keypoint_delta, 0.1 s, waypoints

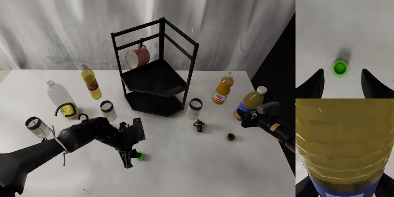R 418 626 418, -32 37 87, 94 1 34, 64. L -60 611 241, 45 89 7, 20 -2 -98, 50. Camera 717, -2 79 62, 100 3 0

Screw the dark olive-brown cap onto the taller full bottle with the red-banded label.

R504516501542497517466496488 L495516499497504500491502508
